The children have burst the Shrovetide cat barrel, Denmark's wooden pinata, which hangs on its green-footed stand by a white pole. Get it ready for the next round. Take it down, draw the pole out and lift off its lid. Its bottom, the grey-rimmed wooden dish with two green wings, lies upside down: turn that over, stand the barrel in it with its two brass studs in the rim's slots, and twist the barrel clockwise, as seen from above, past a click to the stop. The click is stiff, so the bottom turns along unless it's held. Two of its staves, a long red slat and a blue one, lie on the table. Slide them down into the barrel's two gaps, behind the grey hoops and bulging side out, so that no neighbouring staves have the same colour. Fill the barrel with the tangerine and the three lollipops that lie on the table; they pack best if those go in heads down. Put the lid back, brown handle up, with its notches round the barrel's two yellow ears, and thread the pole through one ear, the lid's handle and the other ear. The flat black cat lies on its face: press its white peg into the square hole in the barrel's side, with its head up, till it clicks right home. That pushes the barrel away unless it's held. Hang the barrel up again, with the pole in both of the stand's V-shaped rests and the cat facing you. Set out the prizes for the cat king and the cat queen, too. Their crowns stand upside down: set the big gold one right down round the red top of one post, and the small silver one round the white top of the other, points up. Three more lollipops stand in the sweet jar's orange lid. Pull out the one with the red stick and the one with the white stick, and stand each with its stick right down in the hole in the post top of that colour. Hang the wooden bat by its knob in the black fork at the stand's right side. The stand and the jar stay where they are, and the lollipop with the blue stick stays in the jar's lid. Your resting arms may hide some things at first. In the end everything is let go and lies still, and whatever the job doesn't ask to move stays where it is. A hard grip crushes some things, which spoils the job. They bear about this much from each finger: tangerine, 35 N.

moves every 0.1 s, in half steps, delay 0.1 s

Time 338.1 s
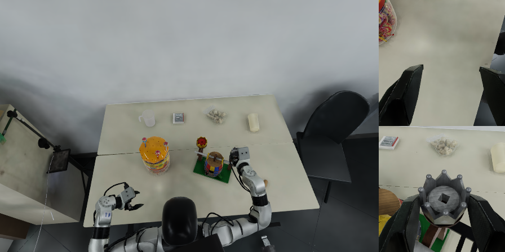C555 R558736375484543589598502518042e574730296 L444758323570564532542499409056e416733263

R500506500
R500504500
R500504500
R500504500
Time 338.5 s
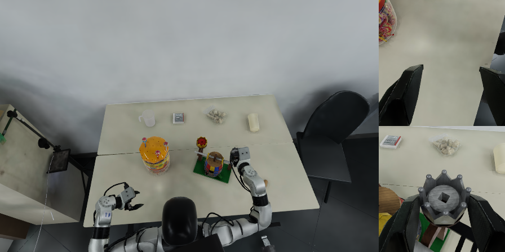C555 R558737375483543588598502518042e574730296 L444758323570564532542499409056e416733263

hold
hold
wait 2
R498500500500500500516
R498500500500500500516
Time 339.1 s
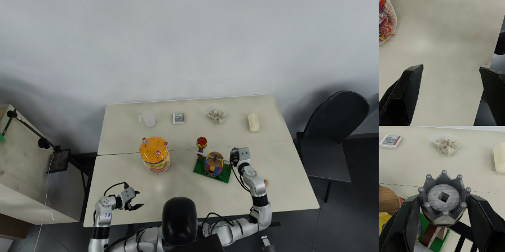C555 R558737375483543589598501518042e574730296 L444758323570564532542499409056e416733263

R498500500500500500513
hold
hold
hold
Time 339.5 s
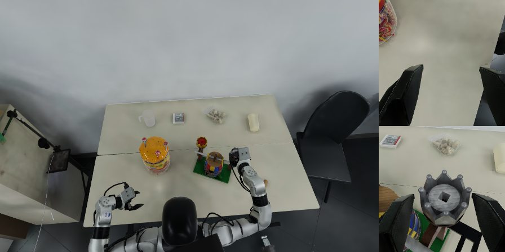C555 R558737375483543589598501518056e574729295 L444758323570564532542499409056e416733263

hold
R503474476
R509446450
R489432443502492502500
R467428448506484504500
R442444467508476506500
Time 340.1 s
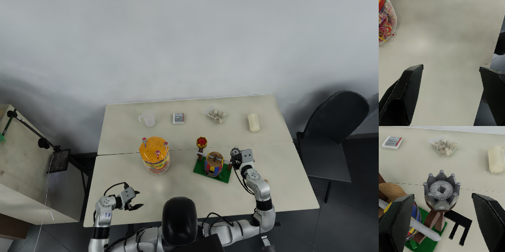C555 R557727367481542589598501520056e575726293 L444758323570564532542499409056e416733263

R427460478508474506500
R429472488508474506500
R426476492506474506495
R424478494506472504495
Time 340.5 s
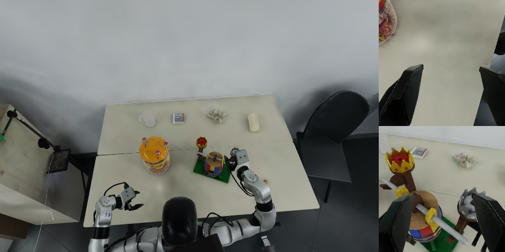C555 R545720364467536587594502535054e575724294 L444758323570564532542499409056e416733263

R422480493506472504500
R420484493506474506500
R420486493506474506500
R424488494504476506500
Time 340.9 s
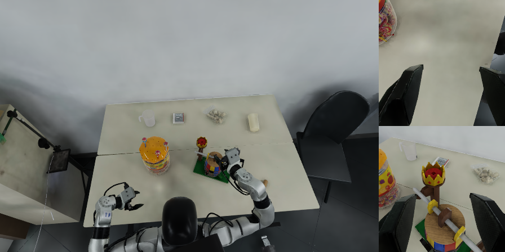C555 R531715363451530582586501551052e574722297 L444758323570564532542499409056e416733263

R424494496502478506500
R420498495502480506500
R424502496502482506500
R424506496500484504495
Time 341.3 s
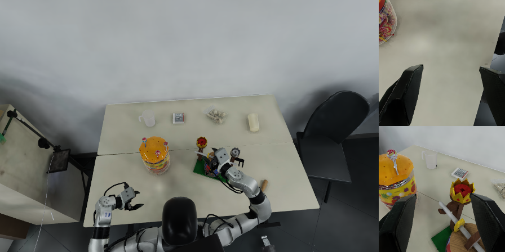C555 R517712362440525576578500562052e571722303 L444758323570564532542499409056e416733263

R422510497500486504495
R426510498500488504500
R426516496500490502500
R424518496500490502500
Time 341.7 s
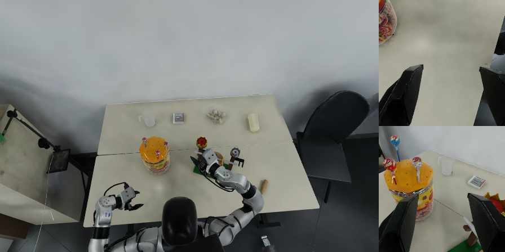C555 R503713361433522571573500568047e566724311 L444758323570564532542499409056e416733263

R424518496500492502500
R426520500500494500500
R426520500502496500500
R432518502502496500500
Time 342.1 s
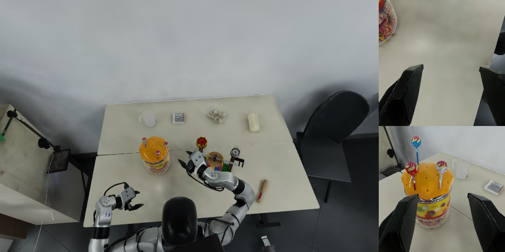C555 R488716359428521566568501574047e559726318 L444758323570564532542499409056e416733263

R456512503
R464510506502500500500
R466508506e463518518
R464506504502500502500e461518518
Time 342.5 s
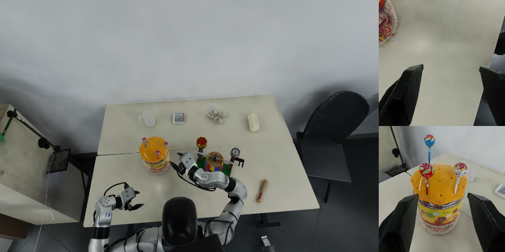C555 R480718358426520564566502575047e553729322 L444758323570564532542499409056e416733263

R474504504
R482500507504502500500
R482504505
R484502505
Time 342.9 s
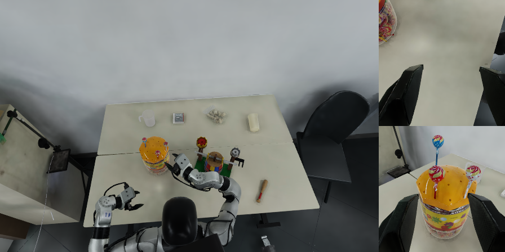C555 R476720358426520564565501576047e548731324 L444758323570564532542499409056e416733263

R482500503
R482500503502500500500
R484500505
R490500505e482510503
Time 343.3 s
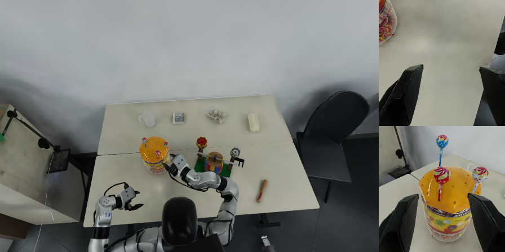C555 R473720358426520564565500576047e546731325 L444758323570564532542499409056e416733263

R494498504e486510503
R500496504
R504496506
R500498504
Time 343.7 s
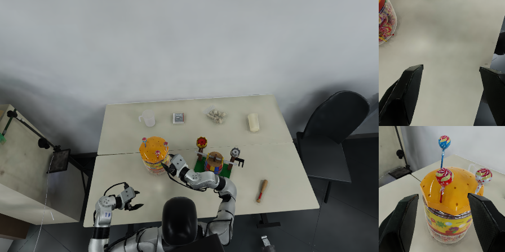C555 R472720358425519563565500576047e544732325 L444758323570564532542499409056e416733263

R500498504
R500498504
hold
hold
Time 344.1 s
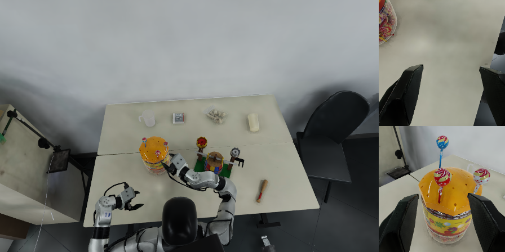C555 R472720358426519564565500576047e543733325 L444758323570564532542499409056e416733263

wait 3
R479508517496498508500
R460518536489498515500
R457520542489500513500
R470518538494504508500
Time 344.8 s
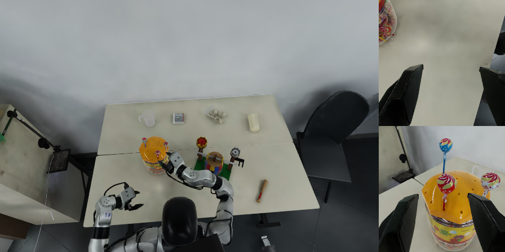C555 R467722363424517562564508576047e540734326 L444758323570564532542499409056e416733263

R476510527
R479504519
R481504517
R481504515
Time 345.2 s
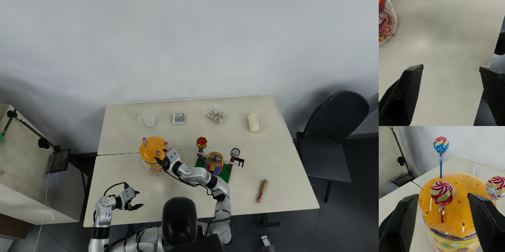C555 R463724367425517563565510575047e536735326 L444758323570564532542499409056e416733263

R487502509
R494500504
hold
R496496496
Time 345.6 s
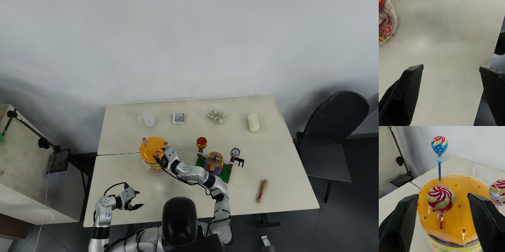C555 R462724368425518564566510575047e535734326 L444758323570564532542499409056e416733263

R496496496500498502460
R498498496500498502460
R498498498500498500468
R500500500500500500475
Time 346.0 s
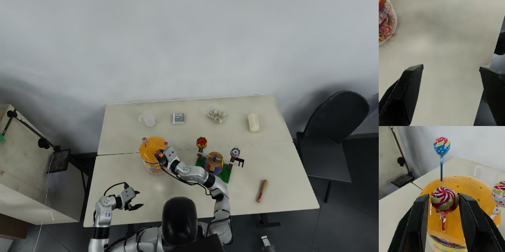C555 R461724368424517563565510575026e535734326 L444758323570564532542499409056e416733263

R500500500500500500475
R500500500500500500475
R502486500
R502472502
R504458502
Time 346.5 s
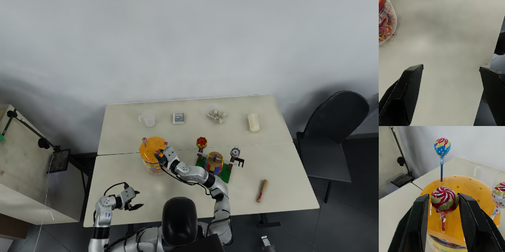C555 R461722368424517563565508576026e534733327 L444758323570564532542499409056e416733263

R506456504
R524450507498504500490
R543448511498508498490
R563458514498510498490
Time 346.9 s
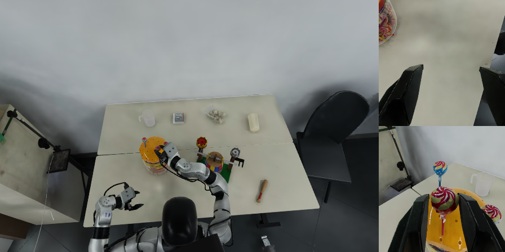C555 R465712369426516565567507574026e536727328 L444758323570564532542499409056e416733263

R571470514496512498490
R575478514498512498490
R546488505498506498490
R548486505500508498490
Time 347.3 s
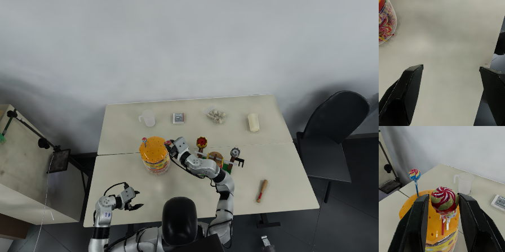C555 R477707373432517571573506568026e542723327 L444758323570564532542499409056e416733263

R558486507498510498490e518498495
R575480512500514496490e524494493
R550488509498508498490
R553490513498510498490
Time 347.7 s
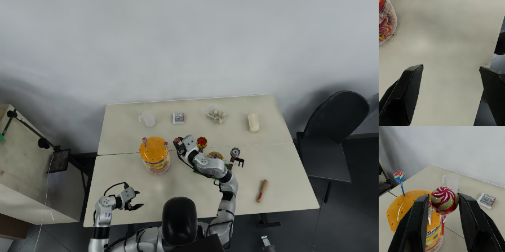C555 R488704374437517576578504563026e546722326 L444758323570564532542499409056e416733263

R561488516498510498490
R575484516498512496490
R575496524498514496490
R572506534498516496490e521502489
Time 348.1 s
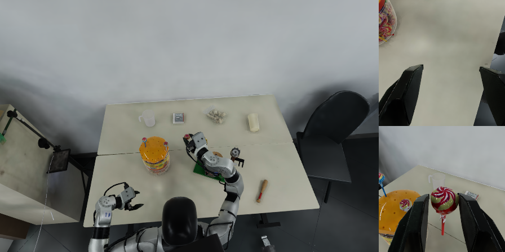C555 R499701377443518580582503557026e550720324 L444758323570564532542499409056e416733263

R562512536498516498490e514506493
R560526544498518496490
R548532543500516496490
R541532545500516496490
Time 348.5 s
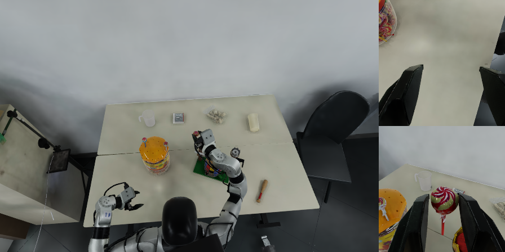C555 R509704383451519585587502550026e553721322 L444758323570564532542499409056e416733263

R532526536500514496490
R528524530500512496490
R523524521500508498490
R517524517
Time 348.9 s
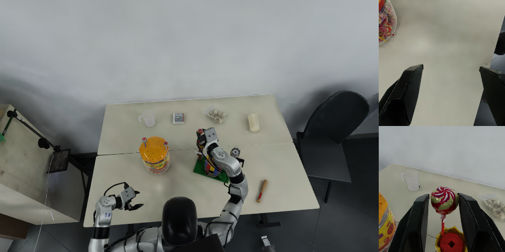C555 R513708388456519588589501545026e554723322 L444758323570564532542499409056e416733263

R513520513
R509518511500504498490
R510518509
R510518509
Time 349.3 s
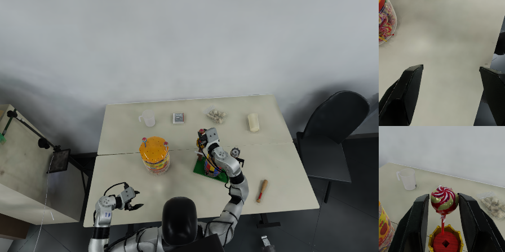C555 R515711390457519589590501543026e555725321 L444758323570564532542499409056e416733263

R506516506500504498490
R506510504
R504506502
R504504502
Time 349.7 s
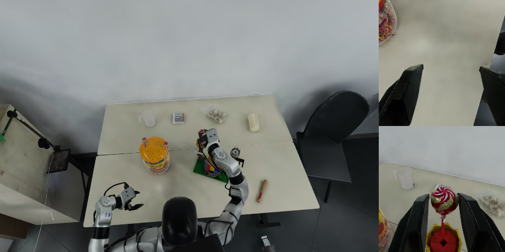C555 R515712391458519589590501543026e555726321 L444758323570564532542499409056e416733263

R504504502
R504504502
R502504500
hold
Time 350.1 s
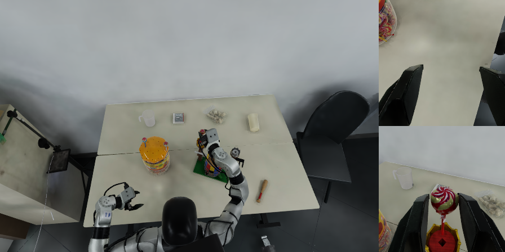C555 R515713391459519589591500542026e555726321 L444758323570564532542499409056e416733263

hold
hold
hold
R500502496
R502506492
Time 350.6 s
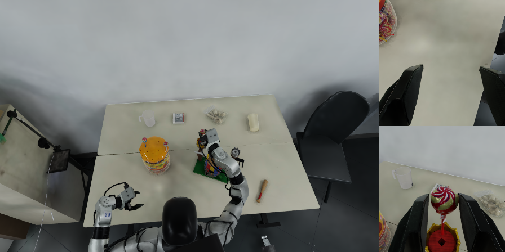C555 R515713391459519589591500542026e556726320 L444758323570564532542499409056e416733263

R503508490
R503506490
R498506492
R498508496
